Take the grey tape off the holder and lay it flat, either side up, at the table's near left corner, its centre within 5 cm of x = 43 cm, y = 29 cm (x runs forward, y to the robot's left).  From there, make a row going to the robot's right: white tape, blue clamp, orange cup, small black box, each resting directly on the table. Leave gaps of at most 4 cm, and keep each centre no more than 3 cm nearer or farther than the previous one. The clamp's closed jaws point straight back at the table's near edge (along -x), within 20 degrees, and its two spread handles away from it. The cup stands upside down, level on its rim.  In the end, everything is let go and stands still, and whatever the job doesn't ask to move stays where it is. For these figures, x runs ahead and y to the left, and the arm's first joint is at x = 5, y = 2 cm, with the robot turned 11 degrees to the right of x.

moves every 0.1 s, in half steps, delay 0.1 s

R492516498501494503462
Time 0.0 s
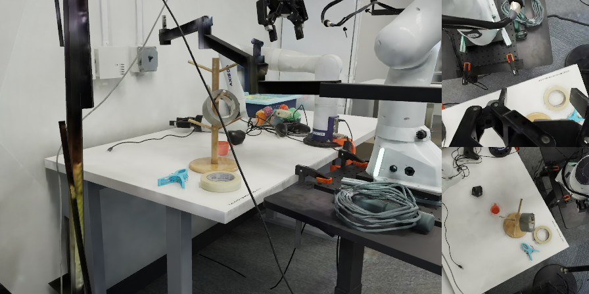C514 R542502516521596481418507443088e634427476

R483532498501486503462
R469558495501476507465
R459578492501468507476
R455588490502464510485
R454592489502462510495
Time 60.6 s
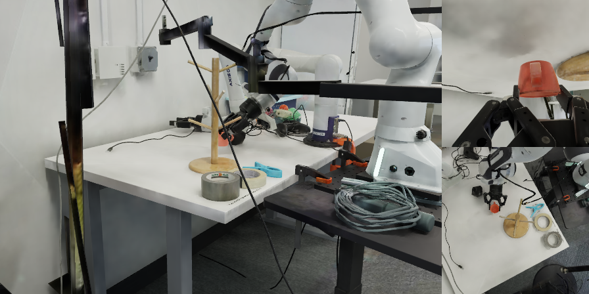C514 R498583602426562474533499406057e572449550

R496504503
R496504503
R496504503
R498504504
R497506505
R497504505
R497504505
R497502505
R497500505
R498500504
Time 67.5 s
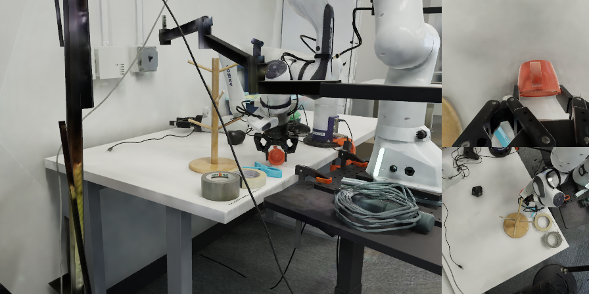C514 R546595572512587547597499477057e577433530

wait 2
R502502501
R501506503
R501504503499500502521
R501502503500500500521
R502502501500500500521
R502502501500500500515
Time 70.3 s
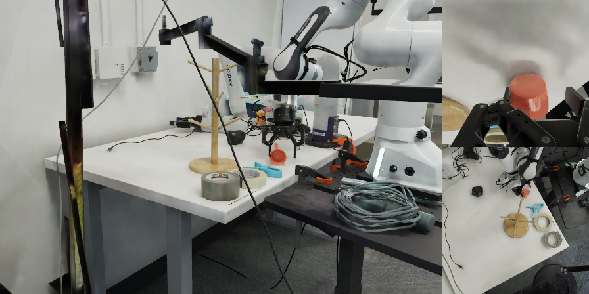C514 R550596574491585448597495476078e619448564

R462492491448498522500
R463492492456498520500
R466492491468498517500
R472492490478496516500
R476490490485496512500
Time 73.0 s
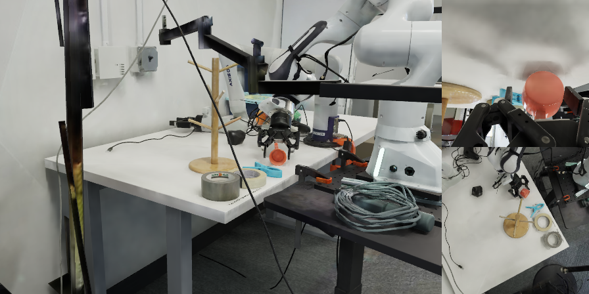C514 R546595573484568428597500478060e624462573

R501502498500500500460
R501500498500500500460
R501500498500500500460
R501502498500500500460
R501502498500500500460
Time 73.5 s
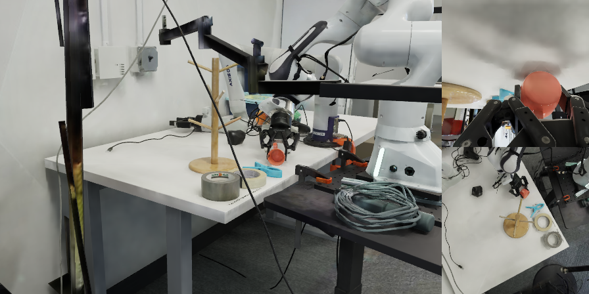C514 R546595573484568428597500478053e624461573

R501476498
R501452498
R501430498
R501412498
R502430496
R505454494
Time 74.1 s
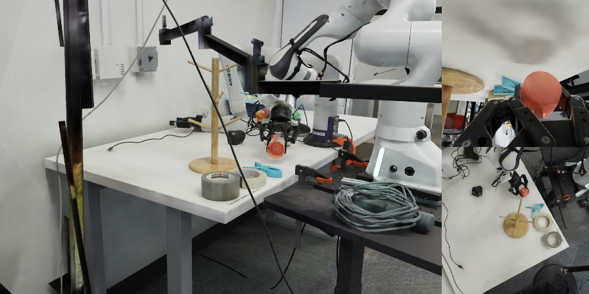C514 R545586574483567428597500477053e625458571

R505478491
R501488489
R500492491
R499492493
R499492497
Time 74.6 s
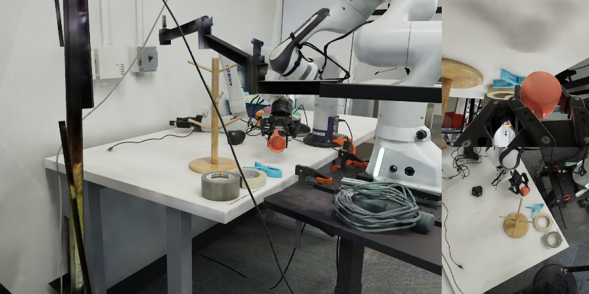C514 R546584573484567428598500478053e625455569

R498492499
R500496500
hold
hold
hold
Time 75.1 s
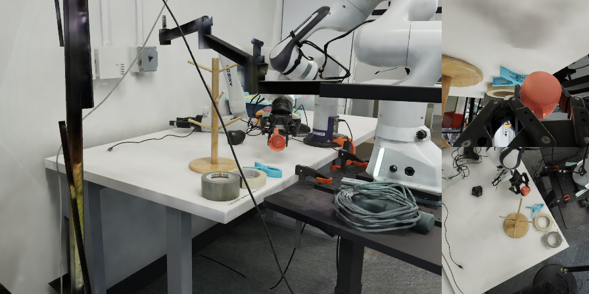C514 R546583572484568428598499478053e625454568

R497502501
R496502503
R497502501500506496490
R497502501498510490490
R496502498498520478490
R498502495496528469490
R499504493496532460490
R501506494494534454490
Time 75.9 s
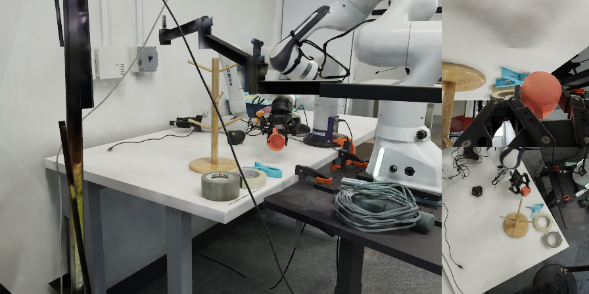C514 R545582571483567428592485464053e624452567

R503508495496534451490
R502508496496536451490
R502506496496536451490
R502506496496536451490
R505506496496536451490
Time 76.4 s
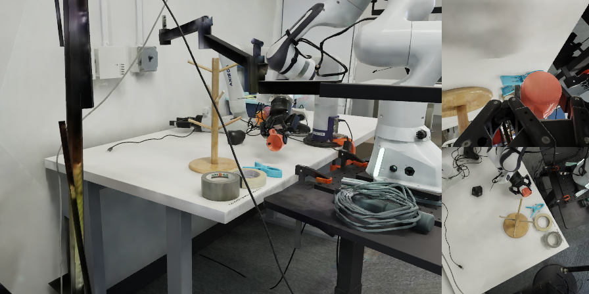C514 R545582570485568428574459446053e618449565

R505506496496536451490
R505506496496536451490
R503506495494536452490
R503506495494536452490
R504506493494536452490
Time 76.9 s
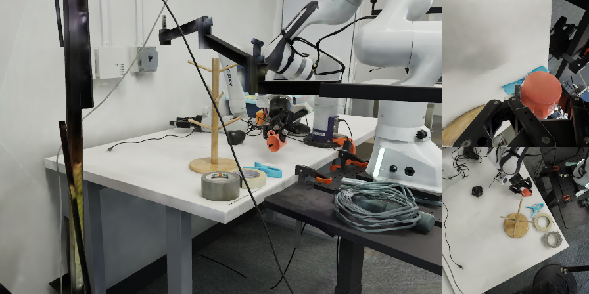C514 R544582568487568428548441435053e614447563

R504504493494536452490
R504502493494536452490
R505502491492536451490
R506500489492536451490
R506500489492536451490
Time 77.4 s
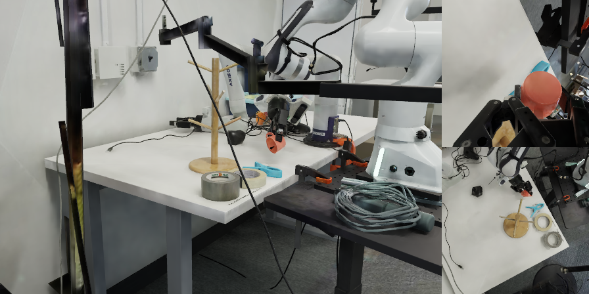C514 R544583567488569428514429430053e609446562

R506498488490536450490
R508498489490534450490
R508498489490534450490
R506498488490534450490
R504496488490536450490
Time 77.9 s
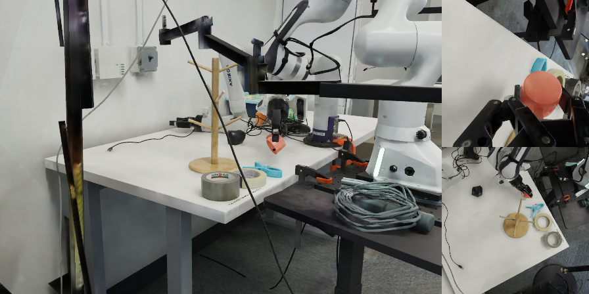C514 R544583565490568427474428436053e605445561

R504496488490536450490
R506496489488536449490
R506496489488536449490
R505496491487536451490
R502498492489536452490
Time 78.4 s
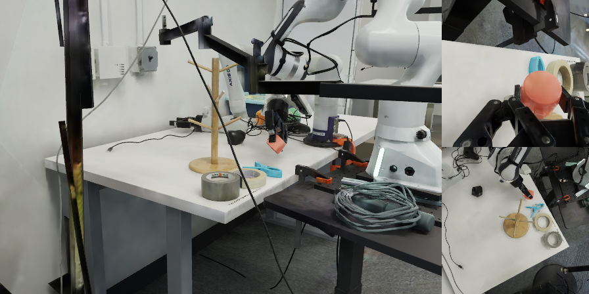C514 R544583564491567426443435449053e602444560

R502498492489536452490
R502496492488536449490
R503496490488536449490
R502496492488536449490
R502496492487536451490
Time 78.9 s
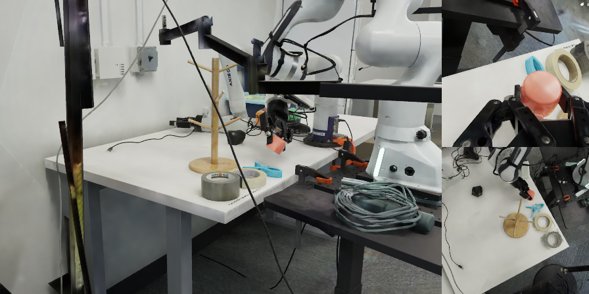C514 R544583562491565425418453469053e600444559

R502496492487536451490
R502496492487536451490
R502496492488536449490
R501496489488536449490
R501500489487534451490
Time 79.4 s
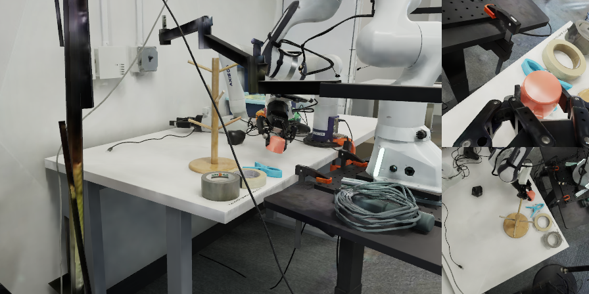C514 R543583561490564424403476493053e597443558

R501504489488532453490
R503520490488526462490
R505534491491520470490
R504544493491512477490e470534523
R504552493492506485490e469540529
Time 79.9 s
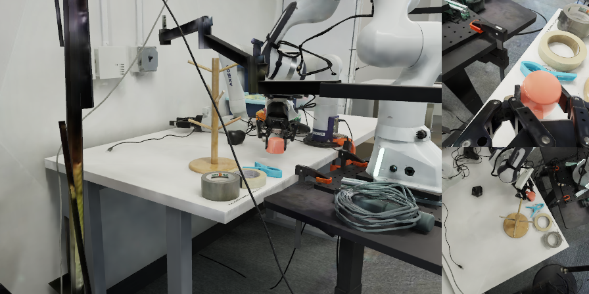C514 R544584560489563423401496510053e595444558

R500556496495502488490
R496554500496500491490
R495546502497500494490
R495542504497500494490
R497540505497500494490
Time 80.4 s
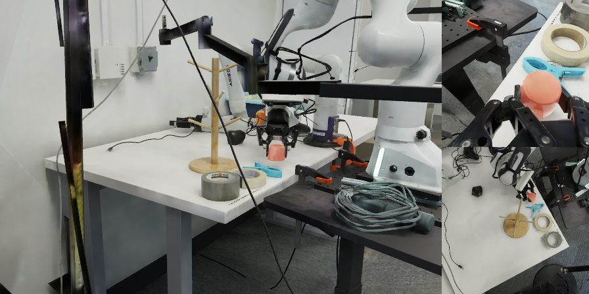C514 R544590559490562423401497511053e593447560

R497540505497500494490
R498540504497500494490
R499538502497498494490
R499534502497498494490
R499528502497498494490
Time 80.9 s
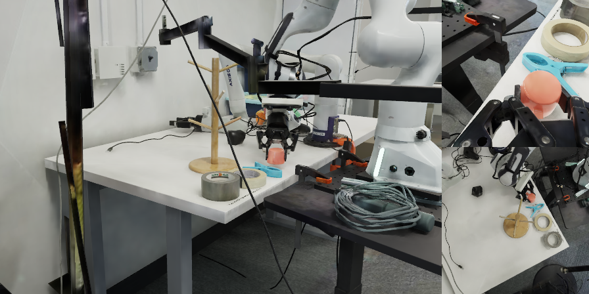C514 R544592559489562423401497512053e592449562

R499526502497498494490
R501524503497498494490
R501524503497498494490
R502522501497498494490
R500516500
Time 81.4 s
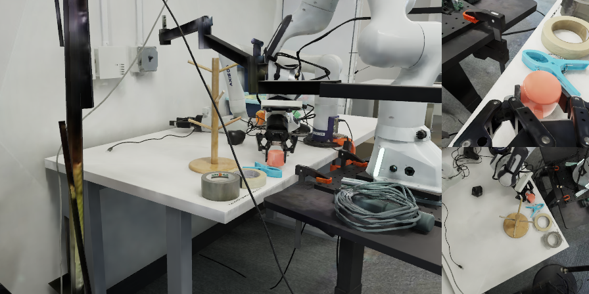C514 R543595559490562422401499512053e591451563

R503506499
R504500500
R506494501
R506490501
R504492500
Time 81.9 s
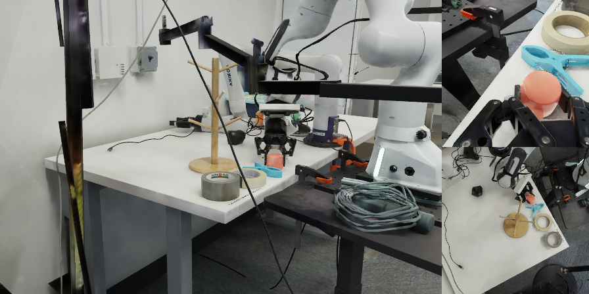C514 R543596560492561422401500511053e590453564

R505492498
R504494497
R503494499
R503494499
R503496499
R503496499
R503496499
R504496497
R504498497
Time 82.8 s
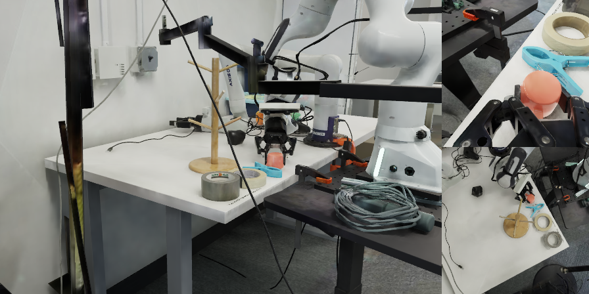C514 R543595560492561421401500511053e590452564

R502500496
R502500496
hold
hold
hold
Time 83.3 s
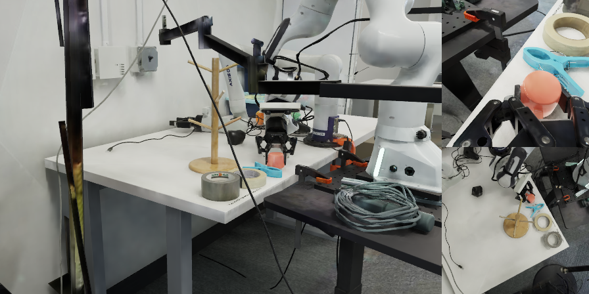C514 R544595559492561421401501511053e591452564

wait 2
R498504499
R498508499
R498508499501500503525
R497506501501500503525
R497506501501500503525
R497506501501500503518
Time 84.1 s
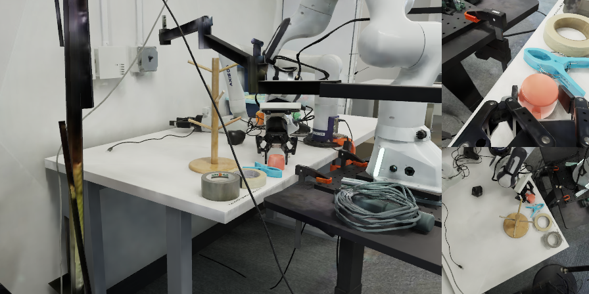C514 R544595559492561421401501511069e591452564

R497494510501500503508
R499482520
R501454541
R503426560
R504402574
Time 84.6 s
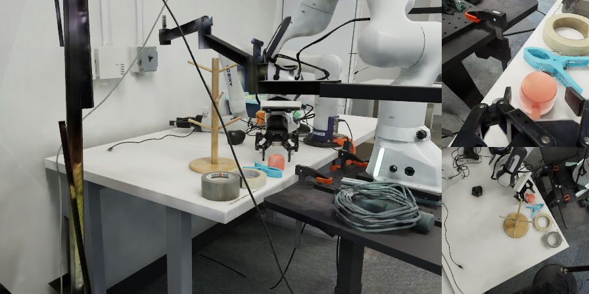C514 R544592563491562422401500511077e592450562

R505392581
R500398586503496499500
R498408587505494498500
R482440590513486500510
R470468593521480504510
